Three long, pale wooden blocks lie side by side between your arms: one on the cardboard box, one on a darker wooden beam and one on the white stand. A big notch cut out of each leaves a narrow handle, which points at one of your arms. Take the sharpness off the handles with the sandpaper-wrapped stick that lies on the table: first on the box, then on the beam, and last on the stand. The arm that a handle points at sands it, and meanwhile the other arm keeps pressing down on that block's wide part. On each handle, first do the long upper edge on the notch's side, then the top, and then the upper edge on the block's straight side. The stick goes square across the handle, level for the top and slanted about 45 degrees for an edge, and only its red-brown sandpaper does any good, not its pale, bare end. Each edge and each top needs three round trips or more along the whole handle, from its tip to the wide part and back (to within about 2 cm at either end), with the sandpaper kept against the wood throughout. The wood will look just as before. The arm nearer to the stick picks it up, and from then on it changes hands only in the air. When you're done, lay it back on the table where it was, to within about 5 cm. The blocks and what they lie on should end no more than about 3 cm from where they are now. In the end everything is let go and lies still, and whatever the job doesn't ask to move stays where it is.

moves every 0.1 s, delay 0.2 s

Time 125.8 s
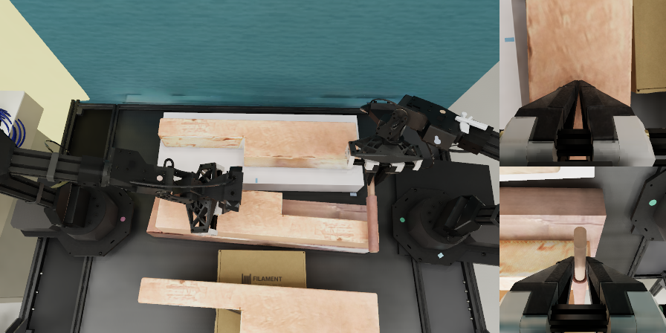C569 R571685309498593462600500495010 L487690292548588500496502400000

R503500501501501500491 L494511500500500504500
R501500502 L494511500500499504500
L494511500500499504500
L494510500500500504500
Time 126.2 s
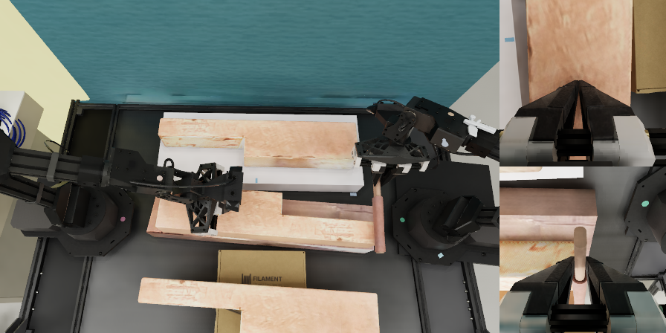C569 R573685309498593463600500496010 L487690292548588500496502400000

L494511500500500504500
L494511500500500504500
L494510500500500504500
L494510500500499504500
L494510500500500504500
L494510500500500504500
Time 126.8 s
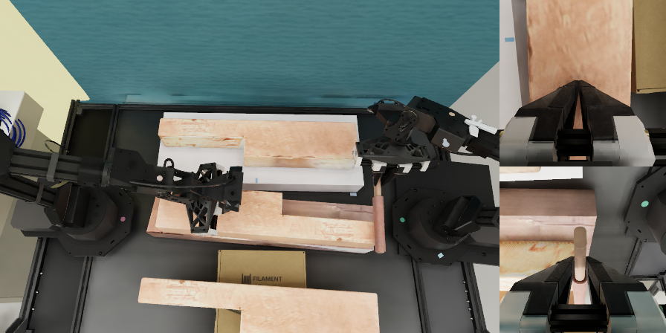C569 R573685309498593463600500495011 L487690292548588500496502400000

L494511500500500504500
L494510501500499504500
L494510500500500504500
L494511500500500504500
L494510500500500504500
R496499501503500500491 L494510500500499504500
R493498501505500499491 L494510500500500504500
R484498502505500500491 L494511500500500504500
R475497502504499501491 L494510500500499504500
R465497502 L495510500500500504500
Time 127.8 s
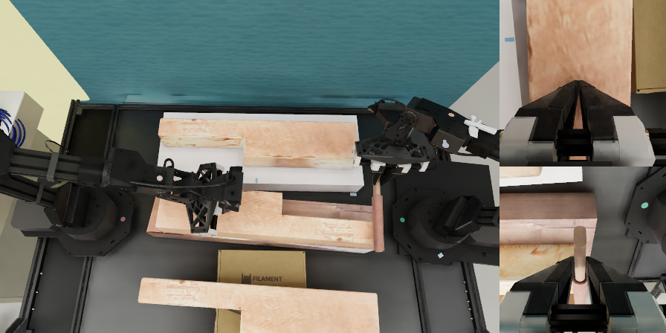C569 R571685310499594467600499493010 L487690292548588500496502400000

R459496502 L494510501500500504500
R452496502 L494511501500499504500
R449496501501498501491 L494511500500500504500
R445496501 L494511500500500504500
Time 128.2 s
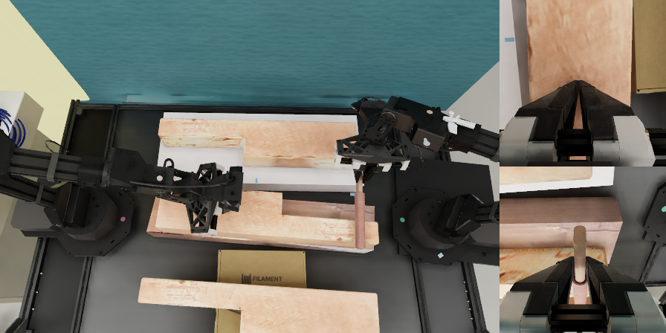C569 R558685311499595469600499493010 L487690292548588500496502400000

R444495500502498501491 L494510501500499504500
R445495500502498501491 L494510500500499504500
R446494501502498502491 L494510501500499504500
R451493500502498502491 L494510501500500504500
